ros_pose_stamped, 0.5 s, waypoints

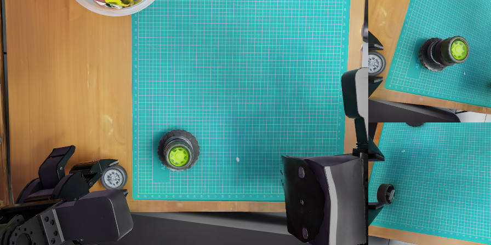R 314 -169 69, -6 21 -97, 9 -97 -22, 55. L 290 91 16, 13 -48 -87, -97 -26 0, 37. Camera 453 6 712, -12 -2 -99, 1 -100 2
right_pose: {position: {x: 0.3144, y: -0.1686, z: 0.0690}, orientation: {x: -0.993, y: -0.048, z: 0.026, w: 0.109}}
right_gripper: {position: 0.0552}
left_pose: {position: {x: 0.2904, y: 0.0910, z: 0.0158}, orientation: {x: 0.766, y: -0.588, z: 0.206, w: 0.158}}
left_gripper: {position: 0.0372}

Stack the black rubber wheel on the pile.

right_pose: {position: {x: 0.3165, y: -0.1790, z: 0.0631}, orientation: {x: -0.992, y: -0.038, z: 0.072, w: 0.098}}
right_gripper: {position: 0.0563}
left_pose: {position: {x: 0.2904, y: 0.0913, z: 0.0159}, orientation: {x: 0.766, y: -0.588, z: 0.206, w: 0.157}}
left_gripper: {position: 0.0251}
